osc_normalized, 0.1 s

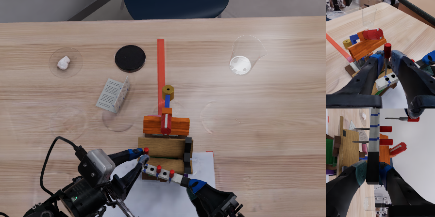R 199 -54 158, 74 66 -13, 24 -8 97, 15. L 249 35 220, 60 -76 -24, -76 -64 14, 8. Camera 125 2 814, 33 -1 -94, -3 -100 0

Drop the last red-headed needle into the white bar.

[0.000, 0.000, 0.000, 0.000, 0.000, 0.000, 1.00, 0.000, 0.000, 0.000, 0.000, 0.000, 0.000, 1.00]
